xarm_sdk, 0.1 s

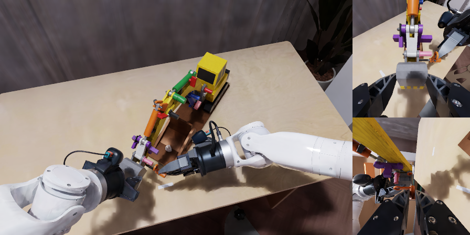R 344 32 137, 1 99 -16, 7 -16 -98, 12. L 356 123 155, 41 -42 -81, -70 -72 1, 56. Camera 84 62 819, 52 -12 -84, -23 -97 0
right.set_servo_cartesian([343.9, 31.7, 136.7, -99.4, -4.2, 0.1])
right.set_gripper_position(115)
left.set_servo_cartesian([355.9, 122.6, 154.6, 179.3, -36.0, -43.9])
left.set_gripper_position(555)

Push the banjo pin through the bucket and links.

right.set_servo_cartesian([342.8, 30.5, 138.4, -98.9, -4.7, -0.4])
right.set_gripper_position(0)
left.set_servo_cartesian([355.3, 122.7, 154.6, 179.3, -36.0, -44.8])
left.set_gripper_position(149)
